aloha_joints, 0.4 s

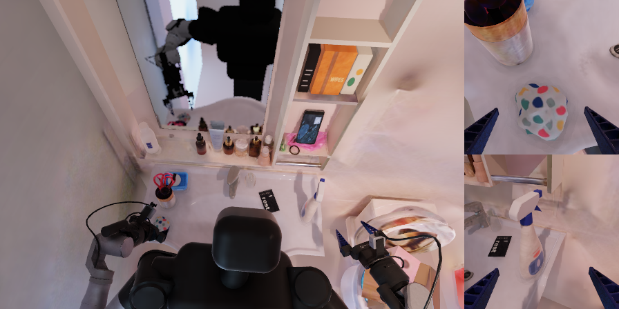R joints 75 -52 -51 -124 12 -42 -9, 241 -414 235, 88 38 -29, 39 -92 -1, 103. L joints 37 40 32 -141 71 65 114, 250 334 68, 57 -28 -77, -45 -89 -1, 102. Camera -112 0 1238, 53 3 -85, 8 -100 1
[0.647, 0.704, 0.567, -2.456, 1.232, 1.141, 1.986, 0.99, 1.316, -0.905, -0.885, -2.169, 0.211, -0.736, -0.160, 1.00]

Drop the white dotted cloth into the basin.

[0.613, 0.646, 0.424, -2.357, 1.140, 1.063, 2.076, 0.86, 1.316, -0.905, -0.885, -2.169, 0.211, -0.736, -0.160, 1.00]
